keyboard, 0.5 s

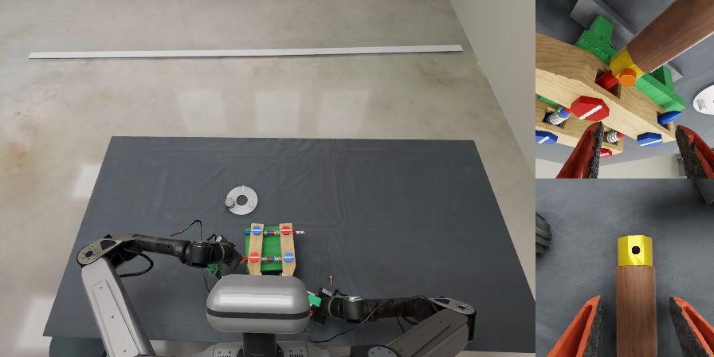R 136 1173 147, -46 87 19, 39 0 92, 45. L -117 1036 305, 35 89 30, -68 2 73, 49. Camera 1212, -1 87 50, 100 2 0

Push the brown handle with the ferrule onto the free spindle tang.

R> a7 f13 w3 x1 L> d11 r5 w26 k5 e3 j1
